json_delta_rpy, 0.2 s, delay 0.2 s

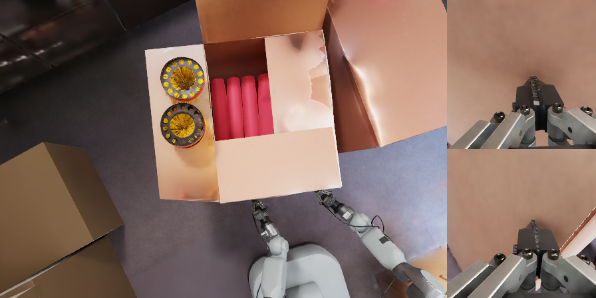R 518 -178 415, 78 50 -37, 61 -73 31, 0. L 554 151 427, 91 17 -38, 33 -86 40, 0. Camera 723 268 1794, 8 -2 -100, -24 -97 0

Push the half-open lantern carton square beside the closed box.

{"right": {"position": {"x": -3.3, "y": 0.6, "z": -2.2}}, "left": {"position": {"x": -2.7, "y": 1.1, "z": -2.1}}}
